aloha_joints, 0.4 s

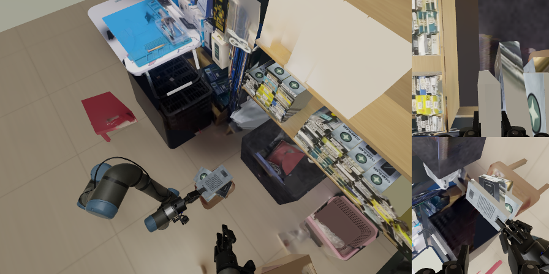R joints -71 -53 -120 -51 122 90, 343 -256 471, 41 68 -60, -65 -24 -72, 46. L joints -144 -125 -120 65 142 91, 400 -36 263, 100 -6 0, 0 0 -100, 21. Camera 249 -277 1462, 26 36 -90, 82 -57 0
[-2.513, -2.176, -2.090, 1.143, 2.481, 1.582, 0.25, -1.233, -0.924, -2.089, -0.883, 2.129, 1.564, 0.52]

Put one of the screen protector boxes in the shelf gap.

[-2.505, -2.153, -2.100, 1.215, 2.443, 1.684, 0.00, -1.202, -0.943, -2.059, -0.929, 2.135, 1.633, 0.52]
